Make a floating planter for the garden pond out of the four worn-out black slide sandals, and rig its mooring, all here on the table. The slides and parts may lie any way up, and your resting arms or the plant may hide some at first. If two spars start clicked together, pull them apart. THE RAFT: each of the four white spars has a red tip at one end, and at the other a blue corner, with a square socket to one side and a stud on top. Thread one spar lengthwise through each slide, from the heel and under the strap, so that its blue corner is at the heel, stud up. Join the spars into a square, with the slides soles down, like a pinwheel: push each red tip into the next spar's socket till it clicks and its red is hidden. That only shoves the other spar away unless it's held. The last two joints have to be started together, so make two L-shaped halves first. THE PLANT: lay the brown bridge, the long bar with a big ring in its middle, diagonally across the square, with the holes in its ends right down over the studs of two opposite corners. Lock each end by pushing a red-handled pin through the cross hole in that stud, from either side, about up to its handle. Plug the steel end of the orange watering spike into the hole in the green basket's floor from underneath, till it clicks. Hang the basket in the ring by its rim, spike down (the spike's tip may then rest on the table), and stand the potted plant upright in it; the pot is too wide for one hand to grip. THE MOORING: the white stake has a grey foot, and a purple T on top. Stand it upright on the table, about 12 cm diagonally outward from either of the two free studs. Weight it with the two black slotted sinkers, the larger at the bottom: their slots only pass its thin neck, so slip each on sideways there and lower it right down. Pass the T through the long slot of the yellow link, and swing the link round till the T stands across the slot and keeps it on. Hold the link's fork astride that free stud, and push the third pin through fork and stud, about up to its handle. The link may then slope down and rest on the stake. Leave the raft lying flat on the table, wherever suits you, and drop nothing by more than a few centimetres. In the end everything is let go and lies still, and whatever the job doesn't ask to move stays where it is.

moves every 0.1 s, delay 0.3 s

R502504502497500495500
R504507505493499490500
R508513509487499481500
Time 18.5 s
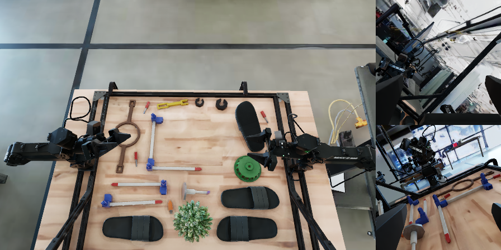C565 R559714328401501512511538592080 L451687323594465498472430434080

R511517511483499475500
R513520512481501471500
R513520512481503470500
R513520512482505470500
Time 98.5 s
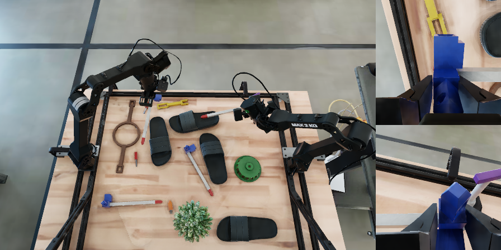C565 R574740389494562578597486519022 L461732405498599510501510401022

L497518517500492499490
L500523500499497500490
L502524489
L503521479498500500490
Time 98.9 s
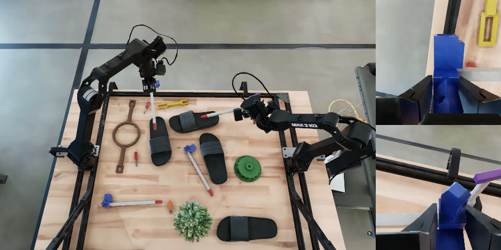C565 R574740389494562578597486519022 L459735415498599511517511402022

L504517473498500499490
L505512469498499499490
L505510468498499499490
L505509468497500499490
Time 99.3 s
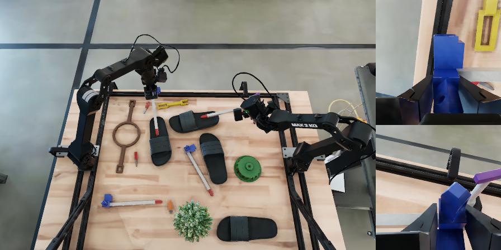C565 R574740389494562578597486519022 L460744406498600509517509402022

L504508467
L504506467498500500490
L505505467498499500490
L505504467
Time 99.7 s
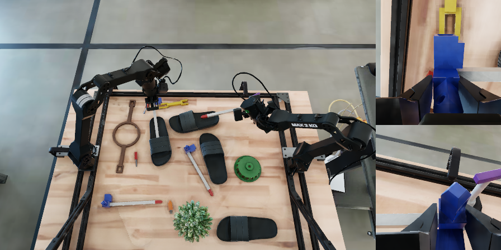C565 R574740389494562578597486519022 L462747395498600506517506402022

L505503466498500499490
L506503468
L506504469497500499490
L506505476496499499490
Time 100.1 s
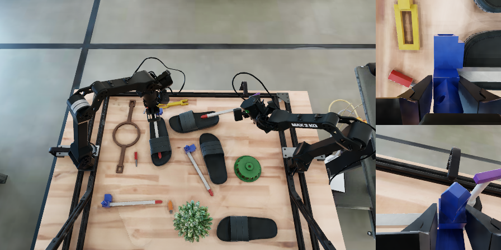C565 R574740389494562578597486519022 L464749381498600504518504402022

L505507482496500499490
L503504492
L500502497
hold
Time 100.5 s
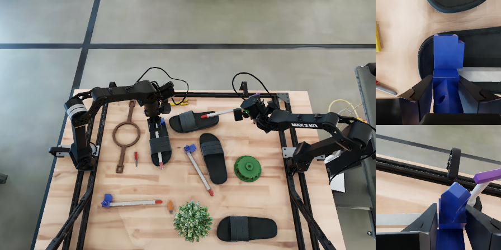C565 R574740389494562578597486519022 L466750371500600500518500402022

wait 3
R491505499
R483509499499500502490
R475511498499500503490
R471512498500501503490
